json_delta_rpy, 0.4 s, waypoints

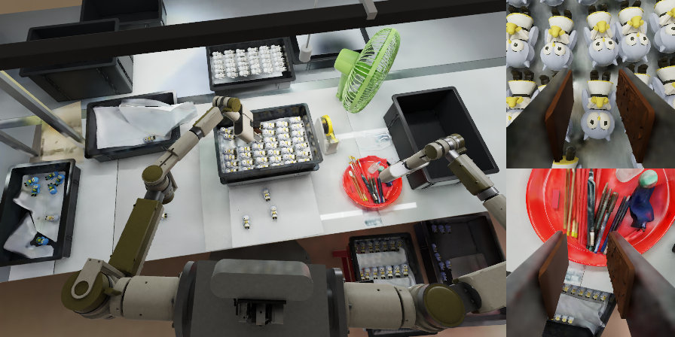R 448 -506 202, 8 3 -100, 40 -91 0, 27. L 666 19 143, 3 -50 -87, -100 -6 0, 30. Camera 40 7 1273, 38 3 -93, 3 -100 -2

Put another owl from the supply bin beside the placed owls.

{"right": {"position": {"x": 0.0, "y": 0.1, "z": 0.0}, "grip": 0.33}, "left": {"position": {"x": -2.0, "y": 0.8, "z": -23.7}, "rotation": {"roll": 0.1, "pitch": -0.1, "yaw": 0.0}, "grip": 0.34}}
